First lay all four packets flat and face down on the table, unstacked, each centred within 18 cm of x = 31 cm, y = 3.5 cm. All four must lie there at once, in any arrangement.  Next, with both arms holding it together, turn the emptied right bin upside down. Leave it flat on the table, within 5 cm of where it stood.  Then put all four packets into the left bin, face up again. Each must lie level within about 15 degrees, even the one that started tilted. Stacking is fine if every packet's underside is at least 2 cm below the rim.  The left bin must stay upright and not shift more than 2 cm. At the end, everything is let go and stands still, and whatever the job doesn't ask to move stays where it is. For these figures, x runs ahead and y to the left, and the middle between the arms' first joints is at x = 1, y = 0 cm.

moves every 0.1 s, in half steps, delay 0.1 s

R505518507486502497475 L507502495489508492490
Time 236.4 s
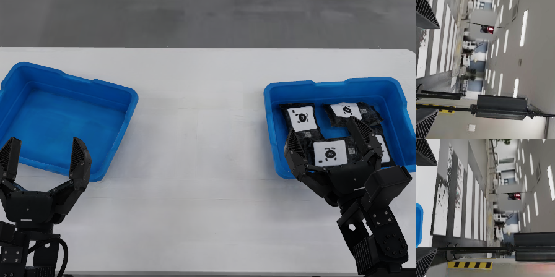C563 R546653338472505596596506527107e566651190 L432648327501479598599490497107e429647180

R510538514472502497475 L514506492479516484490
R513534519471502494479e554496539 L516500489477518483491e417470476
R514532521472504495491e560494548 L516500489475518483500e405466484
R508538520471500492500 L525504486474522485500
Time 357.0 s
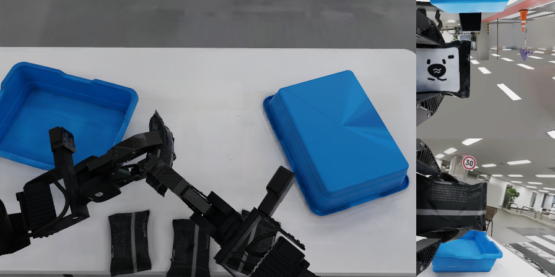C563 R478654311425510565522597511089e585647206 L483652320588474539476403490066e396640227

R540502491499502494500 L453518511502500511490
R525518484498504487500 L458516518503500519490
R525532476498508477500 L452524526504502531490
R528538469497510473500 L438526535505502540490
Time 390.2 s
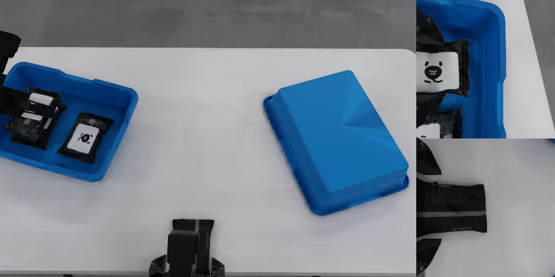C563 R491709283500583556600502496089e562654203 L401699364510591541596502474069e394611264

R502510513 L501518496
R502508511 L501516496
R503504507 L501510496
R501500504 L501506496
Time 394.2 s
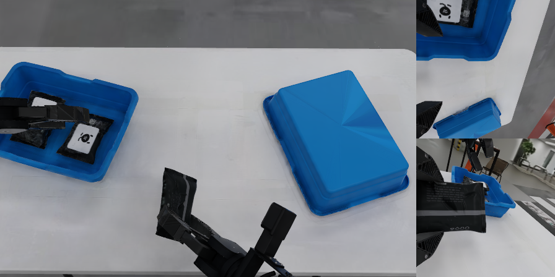C563 R484677299435540565555584503071e584646193 L440670340570562534570432479092e380613246

R496468522504500531490 L550478473497498475500
R501478518502502523490 L539486477498500479500
R498476520502502523490 L540488473496500479500
R494468523504500531490 L552476473497498473500
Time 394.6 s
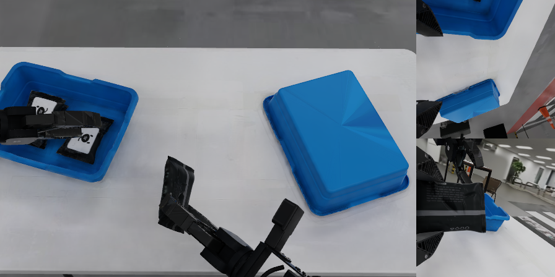C563 R483671301429525565537593505071e584646194 L450666336580550533558421481092e380616242

R498476522504502523490 L543484476497500481500
R498476522504502523490 L544486474496500481500
R494464523504500531490 L554474472497498473500
R498474522501500525490 L546486474496500479500
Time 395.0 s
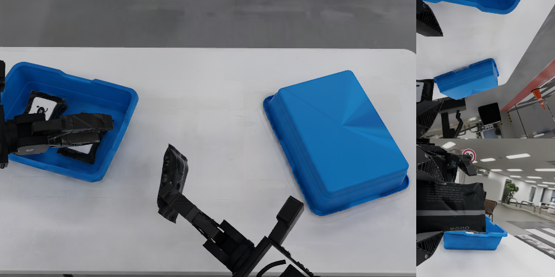C563 R481665305425508566517598508071e581647194 L460660330587537533544412483092e380619238

R498474522503502525490e477512506 L546486474496500479500
R495466524504502531490e470514508 L554474474497498473500
R496474520502500523490 L546484472496500477500
R494478519503500519490 L541488475496500481500
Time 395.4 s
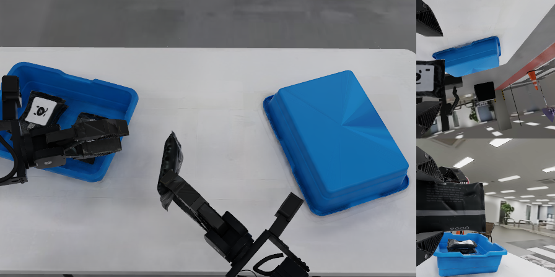C563 R481660308425493566500600510071e577649196 L469657325592523532529405485092e381623234

R492474519504502521490 L540484483497498483500
R491478517503500519490 L540488481497500485500
R490484510502500513490 L527492487498500487500e515524487
R486488508501500506490 L524496492500500492500e516522489
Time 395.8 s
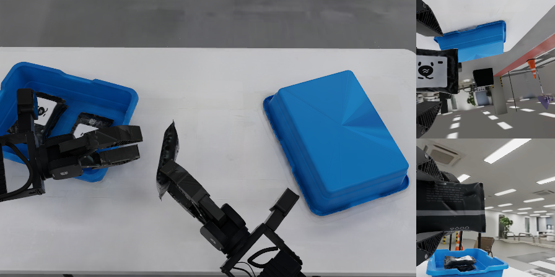C563 R479656311427483566488599512071e574651198 L476654322594514532519403487092e383627232

R481492504501500506490 L522500494
R483492505 L519500496
R485494505e503502515 L517502497
R487494506e507500518 L517502497498498498500
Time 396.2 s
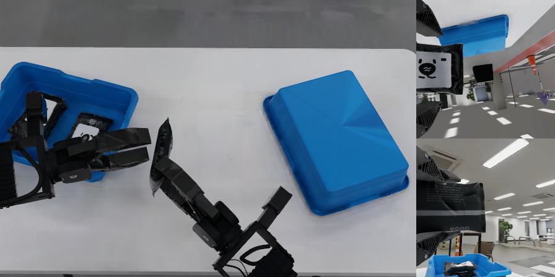C563 R477654312428481566485598512071e572651200 L480654321594513532518402487092e385630231

R485494501500498502490 L517502495
R485494501 L518502493498500498500
R489496504 L513502496
R493496503 L509504498
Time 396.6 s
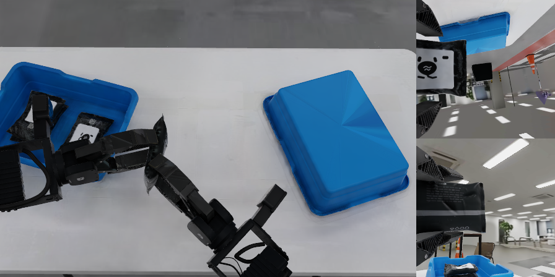C563 R474654312427480566484598512071e572652202 L482654320594511532516402487092e386631230

L504504501
hold
hold
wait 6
L500500500500500498460
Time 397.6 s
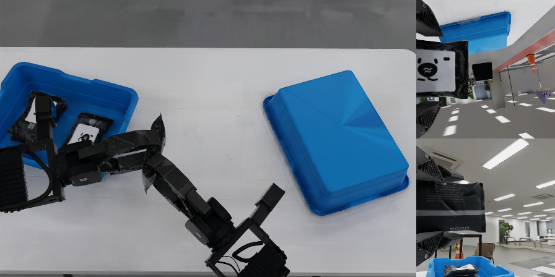C563 R474653313427480566484598512071e572652202 L483654320594512532516402488092e387631230

L500500500500500498460
L500498498500500500460
R498498498 L501496496500500500460
R497498495 L501496496500500498460
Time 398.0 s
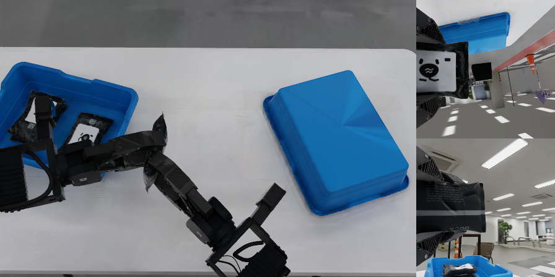C563 R474654313428480566484598512071e572652202 L483654321594512533517402488070e387631230

R496500497 L502498498500502498460
L502498498500502500460
hold
hold
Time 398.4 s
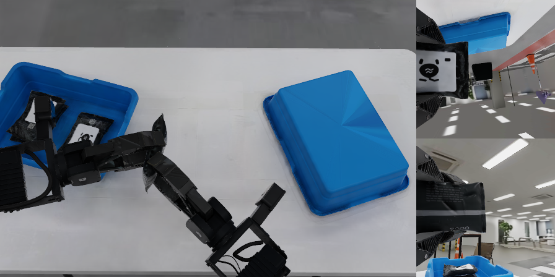C563 R474654313428480566484598512071e572652202 L483654320594512532516402488070e387631230

hold
hold
R498500498502500500520
R498500498502500500520
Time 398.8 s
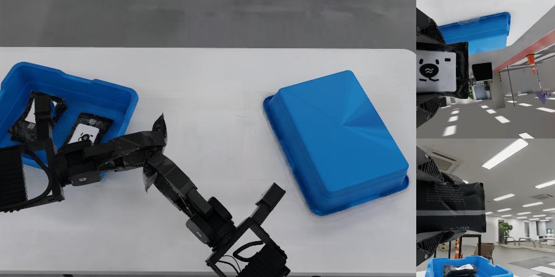C563 R474653313428480566484598513072e572652202 L483654320594512532516402487069e387631230

R498502498500500500517
R506504503500502500507
R507502505 L497500504
R505502505
